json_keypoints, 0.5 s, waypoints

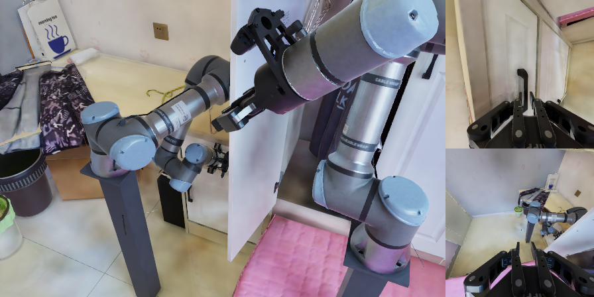R -242 -83 628, 12 70 -71, 99 -17 0, 30. L 389 208 -95, 71 0 -70, -70 0 -71, 23. Camera -686 -273 974, 70 30 -65, 40 -92 0
{"right": {"points": [-256.8, -166.8, 713.1, -267.1, -79.0, 628.1, -217.4, -87.5, 628.3]}, "left": {"points": [303.5, 207.6, -10.0, 373.6, 207.7, -109.6, 403.6, 207.8, -79.4]}}

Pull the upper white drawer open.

{"right": {"points": [-256.7, -166.7, 713.1, -266.9, -79.1, 628.1, -217.5, -87.4, 628.3]}, "left": {"points": [306.8, 207.7, -14.2, 384.9, 207.8, -105.9, 399.0, 207.8, -91.7]}}
